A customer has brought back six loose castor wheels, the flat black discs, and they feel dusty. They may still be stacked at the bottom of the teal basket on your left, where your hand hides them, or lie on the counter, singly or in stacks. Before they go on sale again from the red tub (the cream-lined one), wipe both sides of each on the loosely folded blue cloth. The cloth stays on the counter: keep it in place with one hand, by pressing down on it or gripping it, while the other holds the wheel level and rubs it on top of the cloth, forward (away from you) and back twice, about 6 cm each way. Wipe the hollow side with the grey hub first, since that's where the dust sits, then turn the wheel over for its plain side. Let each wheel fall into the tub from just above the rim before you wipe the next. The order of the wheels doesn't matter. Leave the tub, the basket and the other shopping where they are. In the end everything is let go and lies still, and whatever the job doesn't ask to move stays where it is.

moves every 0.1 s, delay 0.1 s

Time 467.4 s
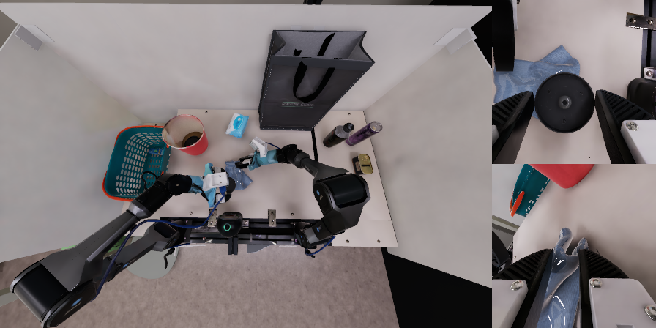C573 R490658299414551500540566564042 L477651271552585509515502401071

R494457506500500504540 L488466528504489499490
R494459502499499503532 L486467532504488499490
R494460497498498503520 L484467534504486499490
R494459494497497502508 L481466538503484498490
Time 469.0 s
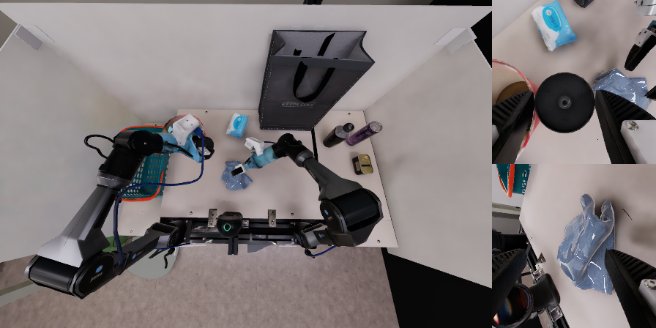C573 R492651287431570479557569544094 L454628310534586538572501431071

R502488491494503492500 L463481532502482500490
R499485496496502496500 L473482524503487500490
R498486499497503496500 L472483522503487500490
R498489500497504495500 L467483523502486501490
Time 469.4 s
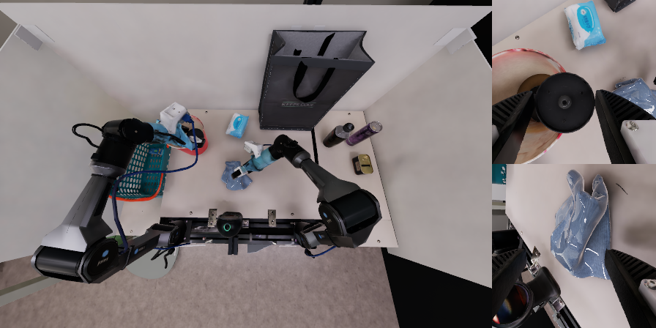C573 R494653284439576476565565539094 L445627318527587541582501443071

R498493500496504493500 L465483525502484501490
R497497503497505490500 L461485525502483502490
R496500507498507488500 L461486524501483502490
R494499510499509488500 L473494517502488502490
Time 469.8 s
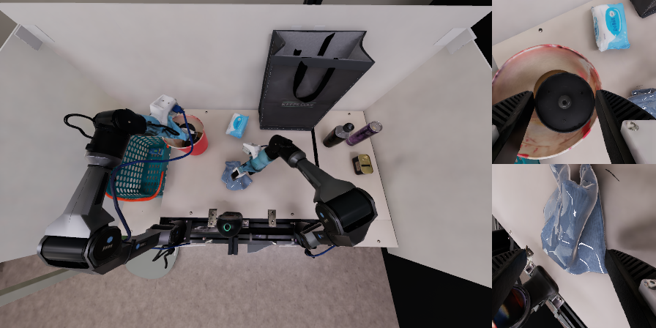C573 R495657283450583474575556535094 L434627325518589542591501458071

R492497513501510488500 L484500510503493501490
R489494515503510488500 L493499506504497501490
R487491517505511489500 L496497507505498500490
R486490518506512490500 L497491508506498500524
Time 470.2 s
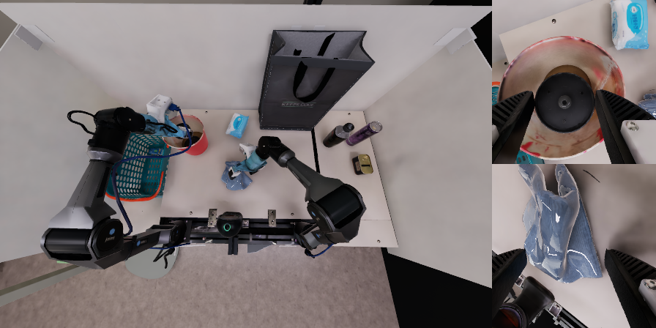C573 R493661285464591478586541530094 L431631325515590541593501462071

R486489519507513491500 L497488508506498500524
R485488520508513493500 L497486507505499500518
R485487520509514493500 L497486506505499500500
R486484520509515495500 L497476506505499500500
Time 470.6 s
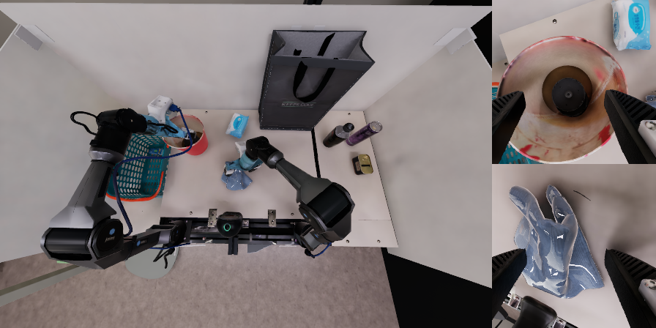C573 R490663289476596489594526524094 L431631326515590542593502463094

R486482520509515495500 L498465506505499500500
R488479520510516497500 L496460492505495500492
R489476519510516498500 L494462478505491500492
R490477514507513500500 L493472479504491500495
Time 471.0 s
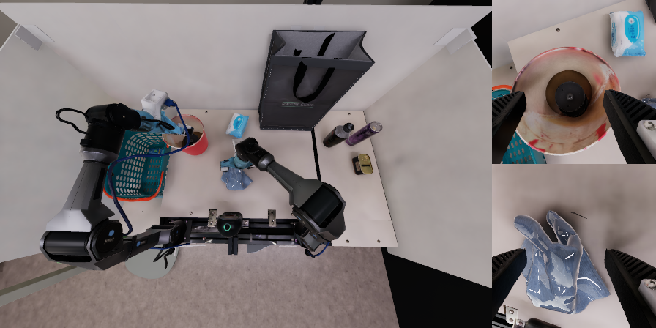C573 R488663294485599501598515514094 L430622325513588545594503467087

R491476513507512501500 L494475473504491499500
R492475512507512501500 L493479468504489499500
R493475511507512501500 L492480465504488499500
R492474510508512501500 L491480463505488499500
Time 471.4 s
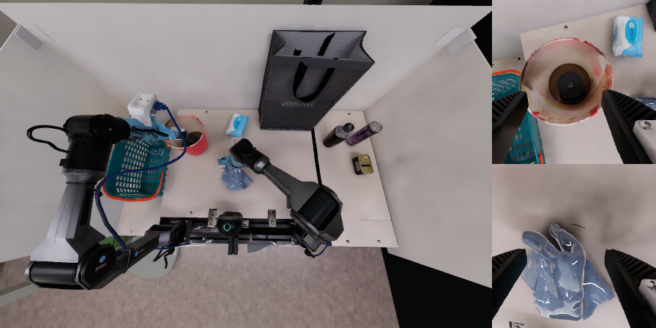C573 R486660297489599510599510505094 L428617315509587549597503478087

R492475509507512502500 L491482466505489498500
R493476508506511502500 L492485469505490498500
R494477507505510503500 L493487474504491499500
R495479505503508503500 L495489484503494500500
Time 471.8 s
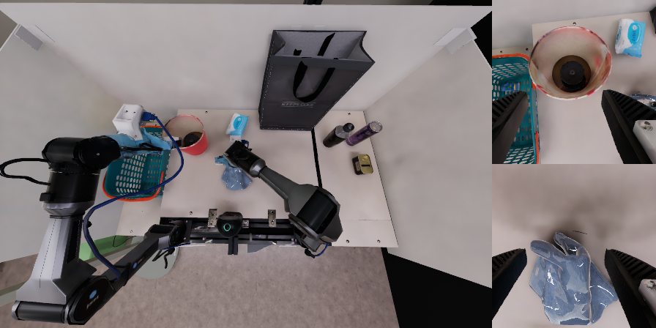C573 R485658298492598518600508498094 L426613305505584553599501489087

R495480504503507503500 L495491487503495500500
R495481503503507503500 L496492487503496500500
R495481502502507503500 L496492487503496499500
R496481502502506503500 L496491488504496499500
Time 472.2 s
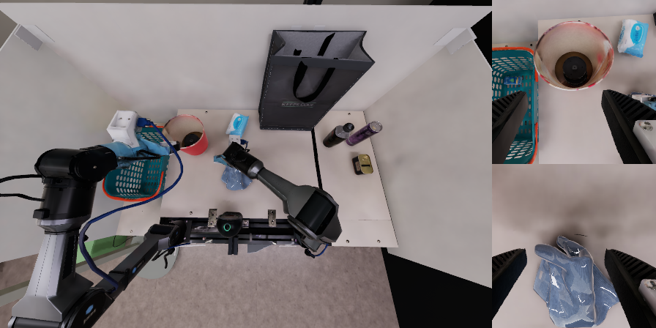C573 R484658299494598521600507495094 L425612301503584554600501493087

R496481503502506503500 L496492490503496500500
R496481503502506503500 L496492490503496500500
R496482502502506503500 L496492491503497500500
R497482502501506503500 L496492491503497500500
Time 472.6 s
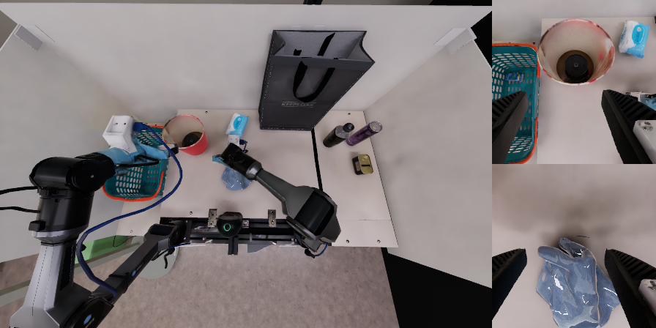C573 R483657299495597523600507494094 L424611298501583556600501497087

R498482501501505503500 L497493494503498500500
R498482501500505503500 L498493496
R498483501500504503500 L499494498
R498483501500504504500 L499494499
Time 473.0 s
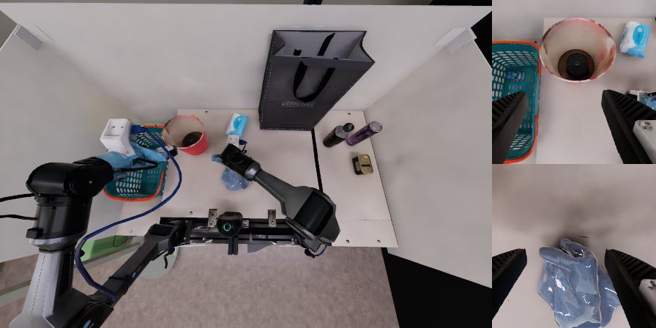C573 R483656300495597524599507492094 L424611297501583556600501498087

R499486501500504503500 L498494499
R499489500500503503500 L498493499
R499491499 L499494500
R499495499 L499495500
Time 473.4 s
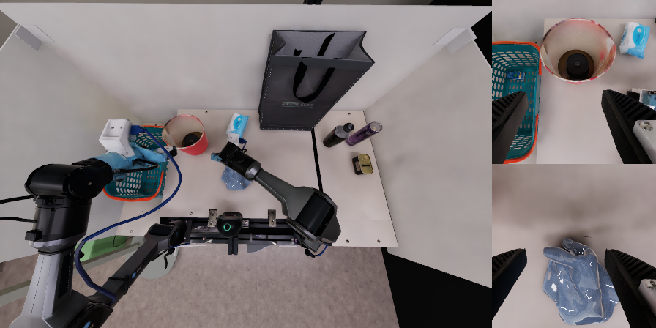C573 R482653300494597524599509490094 L424611296500582557600501498087

R500498500 L500496501
L500497501
L500497501
hold
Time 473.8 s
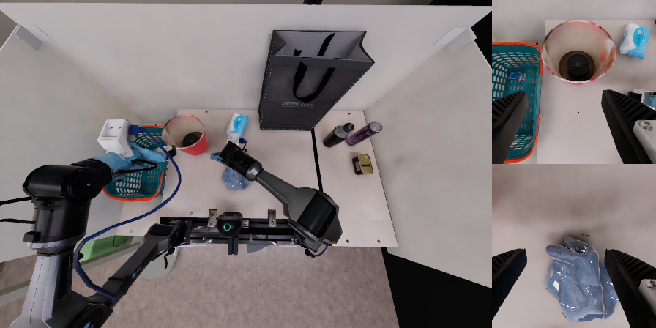C573 R482653299493597524599509489094 L423610297500582557600501498087

hold
hold
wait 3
R500510499500499500500
R500520499501498500500
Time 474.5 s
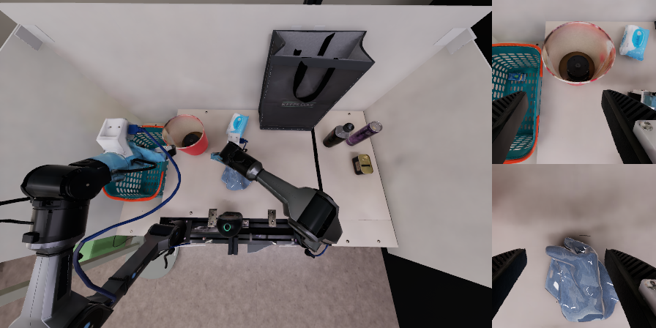C573 R482653300493597524599509489094 L423610297500582558600501498087

R499526499
R499528500
R499525501
R499524501
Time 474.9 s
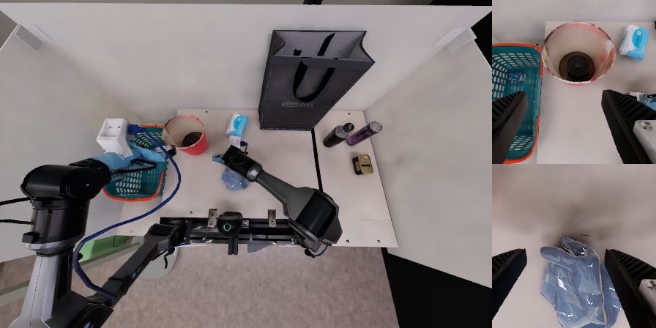C573 R482659299492597524599511490094 L423610297500582558600501498087

R500520501
R500516501
R501512500500498498460
R501510500500499498460
